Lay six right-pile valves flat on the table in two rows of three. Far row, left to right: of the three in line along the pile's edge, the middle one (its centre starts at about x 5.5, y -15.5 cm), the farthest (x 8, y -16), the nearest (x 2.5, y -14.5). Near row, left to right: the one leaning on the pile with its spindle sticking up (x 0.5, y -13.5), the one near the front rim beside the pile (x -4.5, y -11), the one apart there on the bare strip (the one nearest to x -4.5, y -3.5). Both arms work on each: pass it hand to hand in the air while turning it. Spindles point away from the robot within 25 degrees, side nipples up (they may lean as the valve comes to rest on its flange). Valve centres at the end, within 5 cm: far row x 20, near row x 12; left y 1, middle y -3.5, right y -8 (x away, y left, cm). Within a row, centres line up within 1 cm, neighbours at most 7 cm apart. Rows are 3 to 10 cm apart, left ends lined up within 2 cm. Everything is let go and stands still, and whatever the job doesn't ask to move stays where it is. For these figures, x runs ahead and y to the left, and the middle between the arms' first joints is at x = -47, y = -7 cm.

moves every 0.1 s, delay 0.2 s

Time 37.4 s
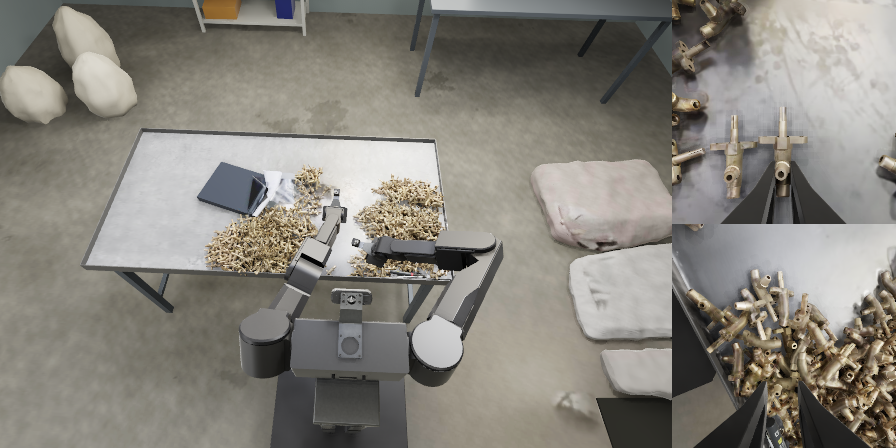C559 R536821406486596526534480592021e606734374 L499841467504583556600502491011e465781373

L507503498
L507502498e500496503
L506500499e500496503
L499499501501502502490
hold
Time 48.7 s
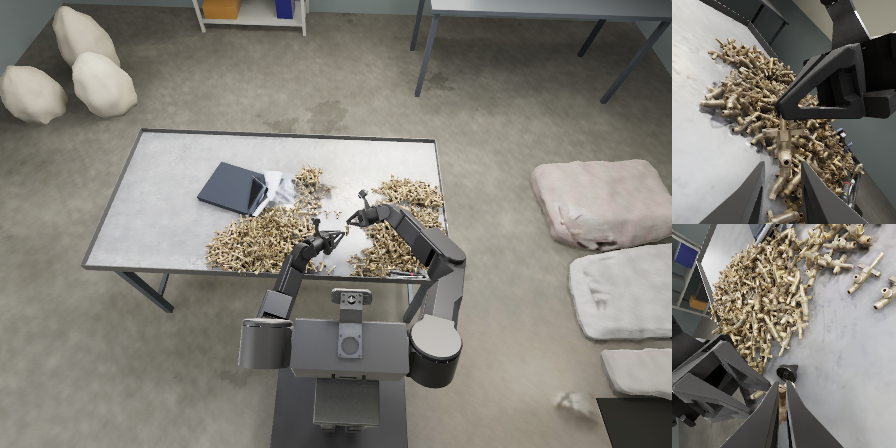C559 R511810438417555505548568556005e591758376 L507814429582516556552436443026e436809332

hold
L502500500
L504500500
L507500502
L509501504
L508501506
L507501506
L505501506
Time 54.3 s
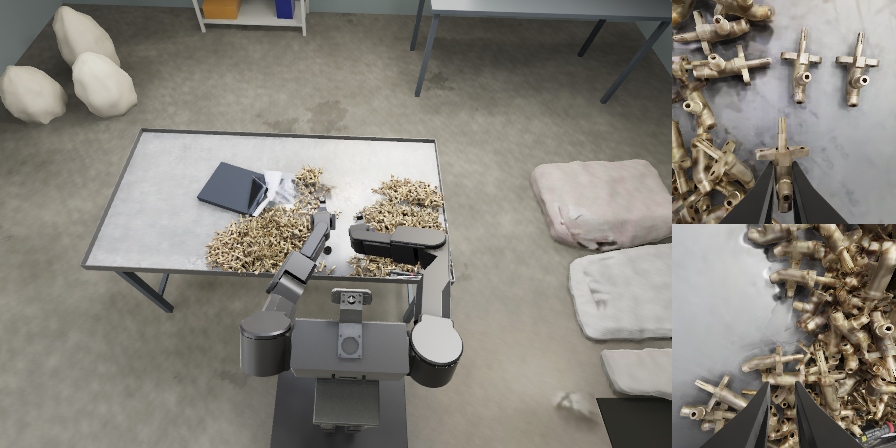C559 R532830423524595520596474508017e575748384 L487837451500591541600499503012e450791364

R499506498 L500502500
R498504498
R498504497
R498504497
R498504497
R498504498
R500503499
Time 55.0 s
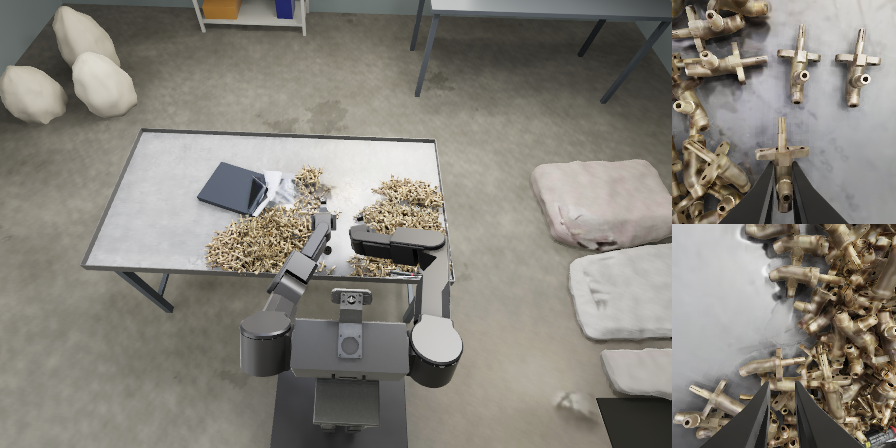C559 R532832423524595519596474508017e575749383 L488838451500591541600499503012e451791364

hold
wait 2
R500501501498497499500 L502501500
R500502502497495499500 L504502500
R501501505497494498500 L505504500
R500500508497494498500 L505506500
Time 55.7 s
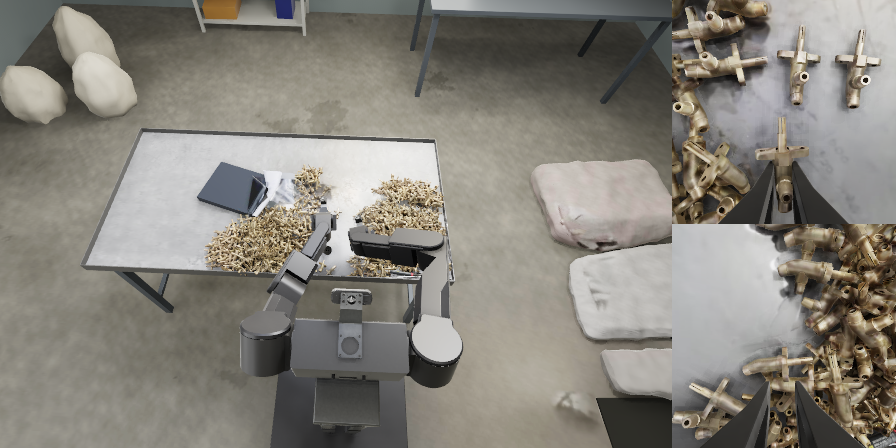C559 R532834422524595518595473514017e574750383 L488838451500591541600499503012e451791364

R500497508499496498500 L502505499
R501495509 L500506499
R501496508 L499507499
R501496508 L499507499
R501497506 L500506498
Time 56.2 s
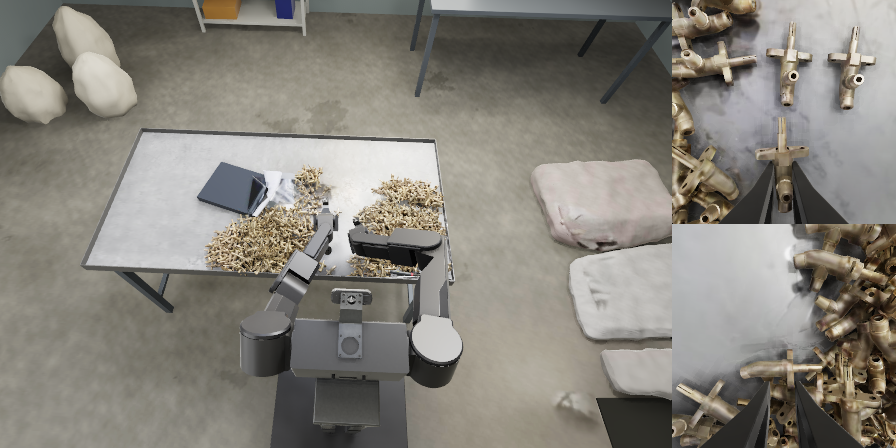C559 R533837422525596515594472520017e572750384 L489841451499591541600500503012e453791364

R500499505 L501506498
R500498505 L500505499e497497502
R500498504 L499505498e496497503
R499498503 L494502500
R499498502 L493501501
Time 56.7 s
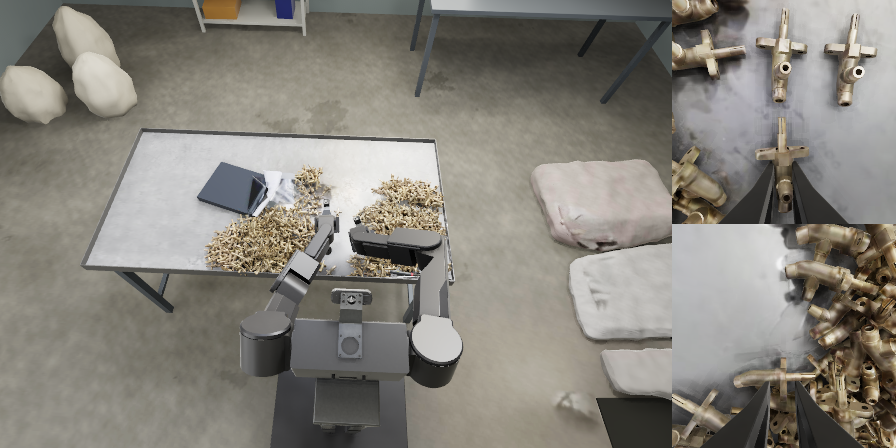C559 R533837424525595516594472520017e572750384 L492842450501591541600499501012e453791365

R499498502 L492501501
R499498502 L493501501
R498498501 L493501500
R499498501 L493501500
R499498501 L493501500
R500499501 L495501500
R500499501
R500499501
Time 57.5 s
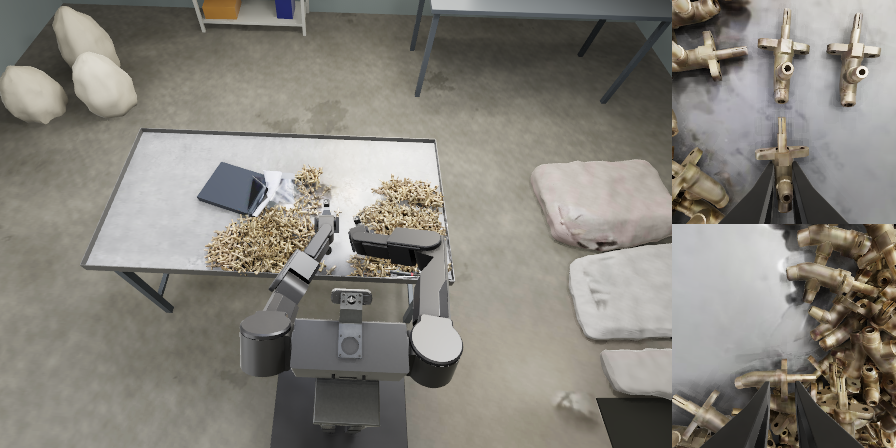C559 R533837424525595516594472520017e572750384 L490843451500591541600499502012e453790365

hold
R500499501500501501483 L501500500499501500515
R500499500500500501483 L500501499499500500515
R500500500500500500495 L500500500500500500513
L500500501
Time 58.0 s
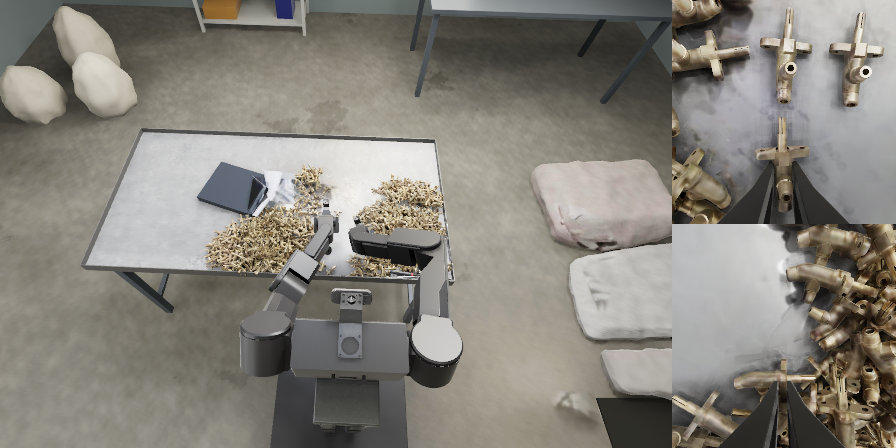C559 R533837424525595516594472520004e572750384 L490843451500591541600499502024e453790365

hold
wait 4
R499499502 L500494499
R499499505 L500489498
R498498508 L499481499
R497498509 L500477499
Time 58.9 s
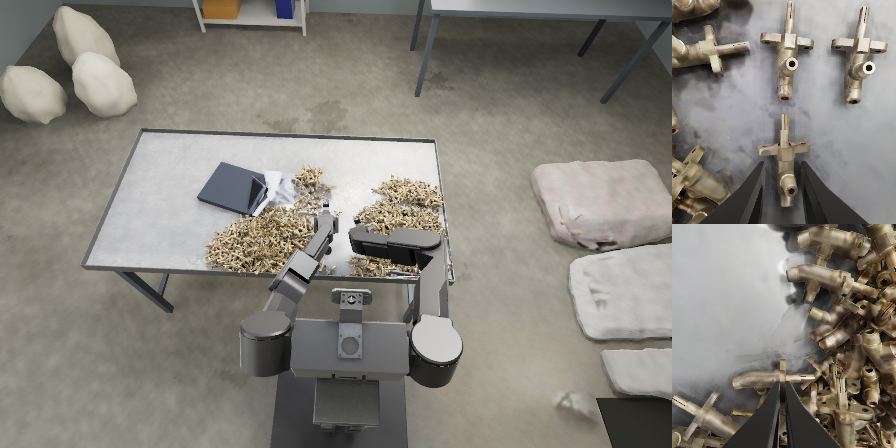C559 R533837425525595516594472521003e572750384 L490841450500592538600499503026e451790365

R497492507 L499480497506505503500
R498486504 L499484495508508506500
R498477504 L497489489509511509500
R498472505 L498495484509514511500
R498477505501499503498 L497495483509515511500
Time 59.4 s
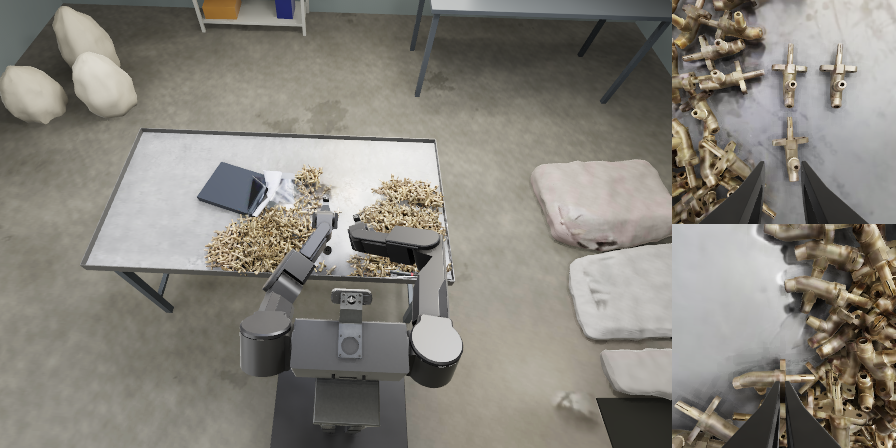C559 R531833426525595516594471521003e572748384 L488831449496587549599509492026e444791363

R500484504500500505498 L497491485510514510500
R501490503499501507498 L497489486511514510500
R499490505500500508498 L498490484510515511500
R497490505500500509498 L498492483510515511500
R498492504499500509498 L497491484510514510500
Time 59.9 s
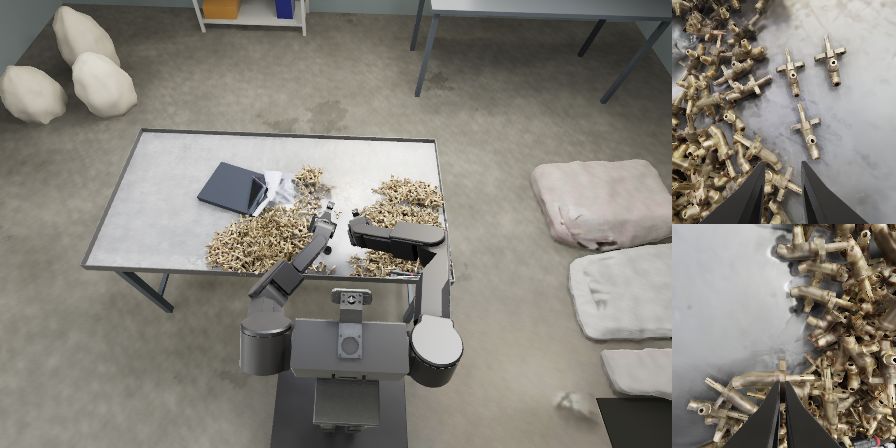C559 R529828427517597516595479522003e575744385 L485827445494577564592529473026e434792358

R498493504498500508498 L498492483510514510500
R498494502498500508498 L499491483510515511500
R497494503499501509498e514506496 L499492482509515511500
R498495503498501509498 L500492483510514511500
R497498499497501509498 L501492483510514511500
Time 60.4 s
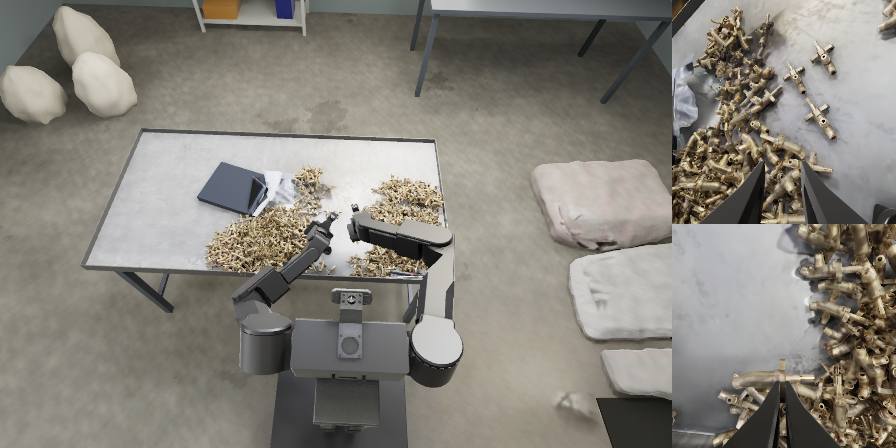C559 R524822430500599516597496525003e580744383 L482820439498560580573555460026e421789354

R497499499497501508498 L503494482508515510500
R497498501497501508498 L503493483509515510500
R497497501497501508498 L502492484509514511500
R497497502496502508498 L505494484509514511500
R498497502496502508498 L507492486510514511500
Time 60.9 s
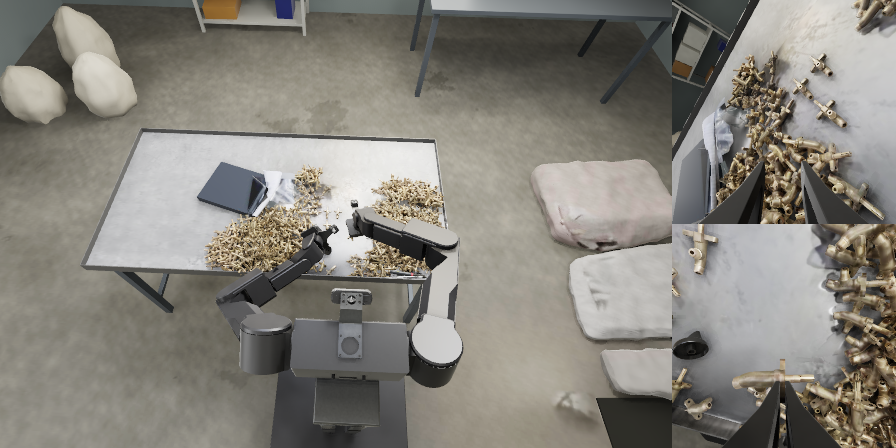C559 R519819430485598512596511527003e583745382 L481815434509545589550575457026e411785352

R498497503496502508498 L507494487509514511500
R498497502496502507498 L508494487509515510500
R498498503495503507498 L507493490510514510500
R496498502494503507498 L507493492510513511500
R495499502494504506498 L509496492510514511500
